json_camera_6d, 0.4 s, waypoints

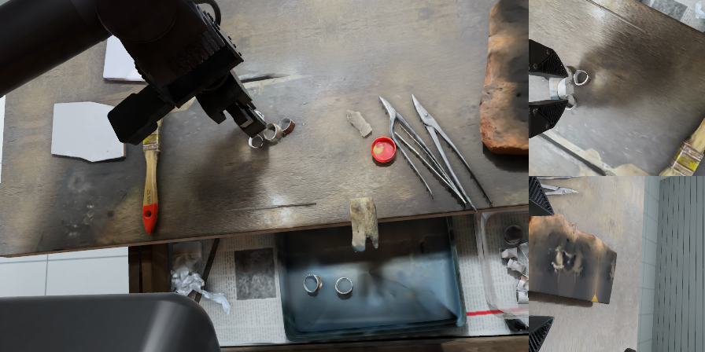R 364 -63 675, 2 -62 79, 94 -24 -22, 103. L -19 -86 902, 31 22 92, -49 -80 35, 27. Camera 869, -30 -21 -93
{"right": {"position": [0.364, -0.063, 0.675], "rotation": [-0.327, -0.750, -0.575, 0.945, -0.244, -0.219], "gripper": 0.103}, "left": {"position": [-0.019, -0.086, 0.902], "rotation": [-0.813, 0.565, 0.139, -0.492, -0.795, 0.354], "gripper": 0.027}}

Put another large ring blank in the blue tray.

{"right": {"position": [0.364, -0.063, 0.675], "rotation": [-0.327, -0.750, -0.575, 0.945, -0.244, -0.219], "gripper": 0.103}, "left": {"position": [0.008, 0.043, 0.863], "rotation": [-0.677, 0.734, 0.054, -0.668, -0.644, 0.372], "gripper": 0.015}}
